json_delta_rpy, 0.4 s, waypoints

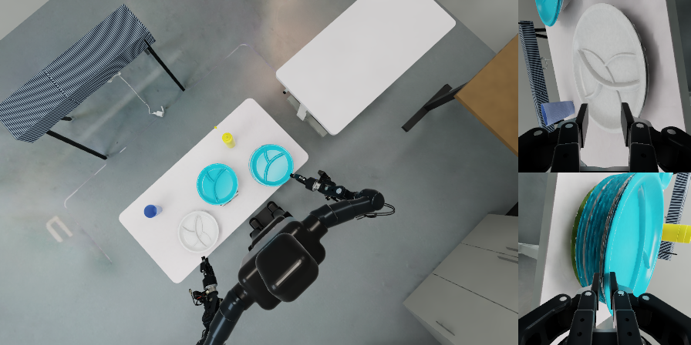R 198 -346 108, 78 26 -57, 54 19 82, 14. L 188 370 123, 78 -24 -58, -55 17 -82, 35. Camera 261 -131 1461, 7 -6 -100, -68 -74 0

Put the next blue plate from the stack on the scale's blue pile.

{"right": {"position": {"x": 5.9, "y": 2.4, "z": -1.1}, "rotation": {"roll": 0.0, "pitch": -0.2, "yaw": -0.4}, "grip": 0.00}, "left": {"position": {"x": -0.1, "y": -0.1, "z": -0.2}, "rotation": {"roll": 0.0, "pitch": 0.1, "yaw": 0.0}, "grip": 0.41}}
